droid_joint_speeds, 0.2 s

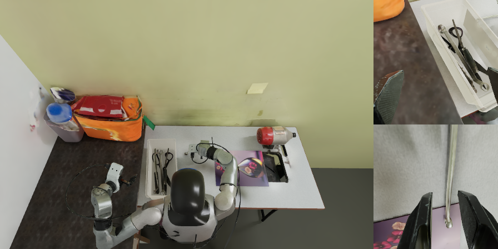R joints -92 -29 97 23 40 54 37, 358 -103 53, 22 -10 -97, 97 -11 23, 23. L joints 48 65 103 -34 -70 78 -54, 161 280 255, 73 -33 -60, -37 -93 5, 82. Camera -152 21 1124, 56 -1 -83, 0 -100 1

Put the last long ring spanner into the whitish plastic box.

[-0.05, 0.15, 0.06, 0.26, -0.02, -0.10, 0.22, 0.71, 0.00, 0.00, 0.00, 0.00, 0.00, 0.00, 0.00, 0.00]
